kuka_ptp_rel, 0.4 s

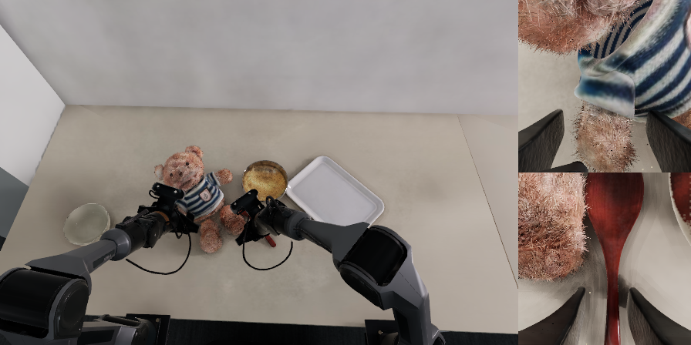R joints 52 120 -72 -4 28 13, 293 35 14, 22 18 -96, 64 -77 0, 33. L joints -9 89 -27 1 2 8, 303 251 68, 52 -7 -85, -27 -96 -8, 66. Camera -8 7 868, 49 3 -87, 4 -100 -1

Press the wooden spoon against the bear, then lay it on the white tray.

R: PTP_REL {A1 0.03, A2 0.10, A3 -0.12, A4 -0.01, A5 0.04, A6 0.03}
R: GRIP(32.0)
L: PTP_REL {A1 -0.03, A2 0.28, A3 -0.01, A4 0.10, A5 -0.31, A6 -0.14}
L: GRIP(65.8)
